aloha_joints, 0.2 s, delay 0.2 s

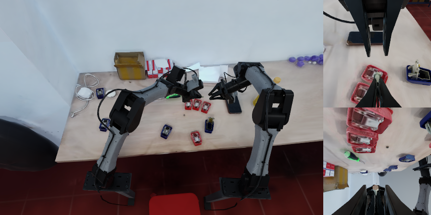R joints 0 131 112 -78 -49 84, 422 -184 128, -7 76 -65, -100 -6 5, 25. L joints -34 133 105 -14 45 31, 419 -118 130, 3 -88 -47, -100 -5 2, 4. Camera -111 48 849, 53 3 -85, 5 -100 -1
[-0.595, 2.325, 1.824, -0.238, 0.793, 0.548, 0.04, -0.006, 2.279, 1.951, -1.361, -0.863, 1.474, 0.25]

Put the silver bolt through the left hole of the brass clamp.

[-0.595, 2.325, 1.824, -0.238, 0.793, 0.548, 0.00, 0.007, 2.246, 1.954, -1.359, -0.886, 1.496, 0.24]
